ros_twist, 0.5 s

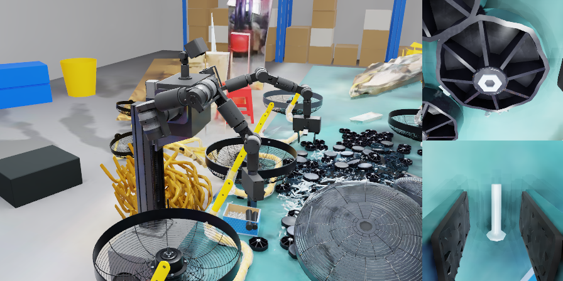R 498 -367 23, 3 -5 -100, 51 -86 6, 29. L 633 515 30, 5 15 -99, -100 8 -4, 82. Base. Head 0 60. Camera 786 -1783 849, -29 89 -34, 95 31 0

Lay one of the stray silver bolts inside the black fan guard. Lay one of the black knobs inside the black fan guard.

right_twist: {linear: {x: 0.001, y: -0.001, z: -0.010}, angular: {x: 0.00, y: 0.00, z: 0.00}}
right_gripper: {position: 0.022}
left_twist: {linear: {x: 0.002, y: 0.003, z: -0.017}, angular: {x: 0.00, y: 0.00, z: 0.00}}
left_gripper: {position: 0.075}
cmd_vel: {linear: {x: 0.000, y: 0.000}, angular: {z: 0.000}}
head: {pan: 0.00, tilt: 0.00}
